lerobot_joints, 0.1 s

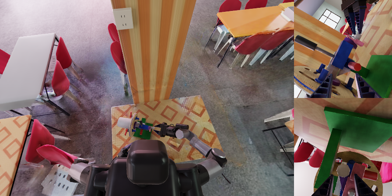R joints -26 -56 48 -98 -98 26 12, 369 -81 135, 33 69 -65, -94 21 -26, 31. L joints -18 51 -98 -88 -117 74 1, 227 99 162, 71 -70 6, -33 -41 -85, 35. Camera 37 -32 1314, 48 2 -88, 0 -100 -2
{"right_j1.pos": -26.3, "right_j2.pos": -56.1, "right_j3.pos": 48.1, "right_j4.pos": -97.9, "right_j5.pos": -98.2, "right_j6.pos": 25.9, "right_j7.pos": 12.4, "right_grip.pos": 30, "left_j1.pos": -17.7, "left_j2.pos": 51.2, "left_j3.pos": -97.6, "left_j4.pos": -88.2, "left_j5.pos": -116.6, "left_j6.pos": 73.9, "left_j7.pos": 0.7, "left_grip.pos": 34}

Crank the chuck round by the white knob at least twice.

{"right_j1.pos": -26.5, "right_j2.pos": -55.7, "right_j3.pos": 48.3, "right_j4.pos": -97.5, "right_j5.pos": -97.9, "right_j6.pos": 25.7, "right_j7.pos": 12.6, "right_grip.pos": 31, "left_j1.pos": -17.7, "left_j2.pos": 51.2, "left_j3.pos": -97.6, "left_j4.pos": -88.2, "left_j5.pos": -116.6, "left_j6.pos": 73.9, "left_j7.pos": 0.7, "left_grip.pos": 35}
